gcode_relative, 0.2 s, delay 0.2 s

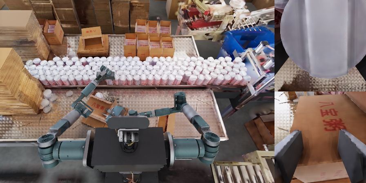R 364 202 165, 46 79 -41, 87 -50 0, 40. L 721 213 122, 32 -1 -95, -1 -100 0, 73. Camera -179 -14 1314, 54 -3 -84, -2 -100 2

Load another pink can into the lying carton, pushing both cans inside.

T1 G91 G1 X0.0 Y0.7 Z0.0 A0.0 B0.0 C0.0 S40.0
T2 G91 G1 X7.5 Y-1.4 Z-0.1 A0.0 B0.0 C0.0 S71.7
